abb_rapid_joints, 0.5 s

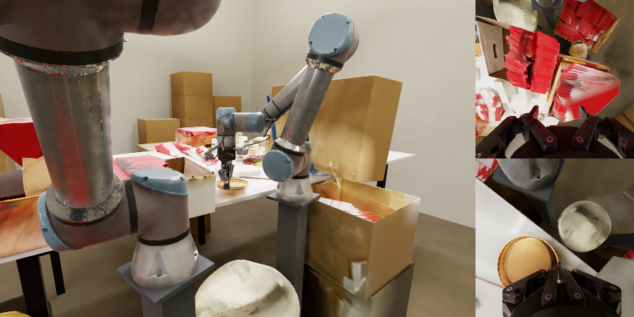R joints 99 -110 152 -132 -90 -13, 224 -141 46, 1 0 -100, -39 92 0, 4. L joints 71 -127 111 -102 -82 -14, 369 363 440, 50 -2 -87, 4 100 -1, 88. Camera -472 603 385, 63 -74 -21, -76 -65 0
T_ROB_R: MoveAbsJ [98.8,-109.6,151.8,-131.9,-90.0,-13.5], vmax, fine, tool0;
T_ROB_R: g_MoveTo 3.6;
T_ROB_L: MoveAbsJ [71.1,-127.3,110.9,-102.1,-82.1,-14.2], vmax, fine, tool0;
T_ROB_L: g_MoveTo 87.6;

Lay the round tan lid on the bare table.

T_ROB_R: MoveAbsJ [98.8,-103.7,154.3,-140.2,-90.0,-13.5], vmax, fine, tool0;
T_ROB_R: g_MoveTo 0.0;
